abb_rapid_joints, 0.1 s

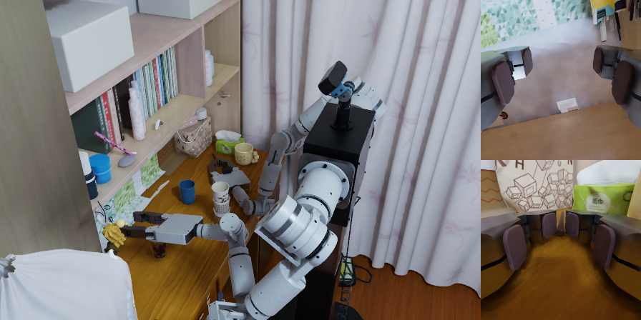R joints -50 98 116 33 30 -94 -20, 680 -483 18, 69 -72 -9, -73 -69 -4, 20. L joints 56 72 139 107 30 -69 -47, 697 252 202, 98 8 -15, -4 96 27, 101. Torso joints 290. Base. Camera -194 1272 1369, 32 -76 -56, -92 -39 0
T_ROB_R: MoveAbsJ [-50.2,97.9,115.6,32.9,30.3,-94.0,-19.6], vmax, fine, tool0;
T_ROB_R: g_MoveTo 19.7;
T_ROB_L: MoveAbsJ [56.2,71.5,139.2,106.7,30.3,-68.8,-47.1], vmax, fine, tool0;
T_ROB_L: g_MoveTo 101.2;
Set_torso [290.0];
Set_base [0.0,0.0,0.0];

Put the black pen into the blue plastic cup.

T_ROB_R: MoveAbsJ [-50.4,98.0,115.5,32.3,30.4,-93.7,-19.8], vmax, fine, tool0;
T_ROB_R: g_MoveTo 15.8;
T_ROB_L: g_MoveTo 100.8;
